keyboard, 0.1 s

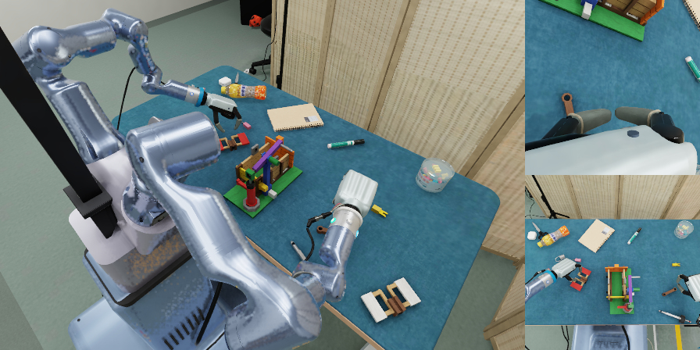R 202 615 505, -17 82 55, 48 -42 77, 4, tips -6 82 130, -4 112 136, -12 86 85, -30 85 81, -49 91 78. L -124 708 889, 18 87 -47, 94 0 35, 36, tips -8 66 135, -6 124 142, 5 86 86, 23 87 81, 41 93 79. Camera 780, 0 73 68, 100 0 0

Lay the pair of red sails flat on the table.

R> x1 L> f9 s2 z5
